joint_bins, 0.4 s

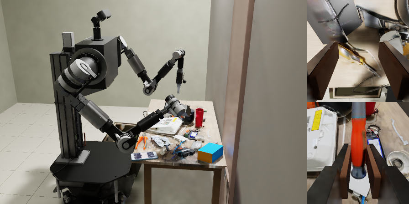R joints 134 -93 -113 -77 49 80 -40, 517 3 175, 23 73 -64, 95 -30 0, 13. L joints -122 -90 102 -109 -13 142 -20, 477 464 191, -5 -2 -100, 0 -100 2, 36. Camera 529 -1771 913, -10 93 -34, 99 11 0

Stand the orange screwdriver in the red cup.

128 128 128 128 128 128 128 28 120 121 136 145 107 108 116 125
